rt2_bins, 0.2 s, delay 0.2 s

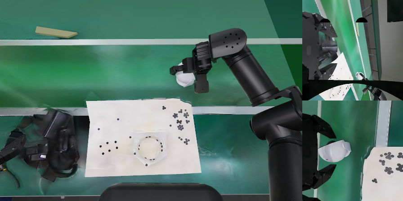R 591 -169 52, 34 3 -94, -9 100 0, 108. L 269 438 244, 73 -32 -60, -40 -92 0, 108. Camera 153 2 762, 37 0 -93, 0 -100 0

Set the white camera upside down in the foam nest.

0 128 128 128 128 128 129 76 128 128 128 128 128 128 0
